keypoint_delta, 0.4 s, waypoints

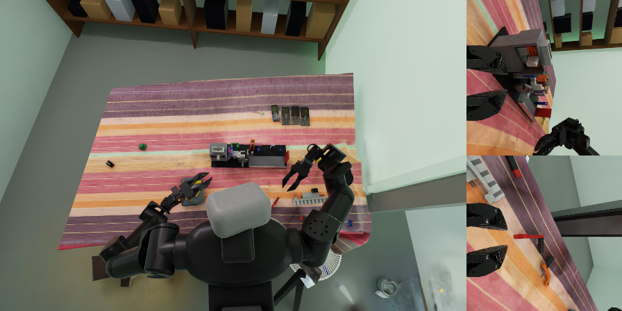R 266 1221 193, -51 57 -65, -79 0 61, 24. L -148 1184 251, 79 15 59, 60 0 -80, 24. Camera 1286, -1 96 30, 100 2 0

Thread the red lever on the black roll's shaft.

R463542453504499497496498502 L500500500502500497497500504
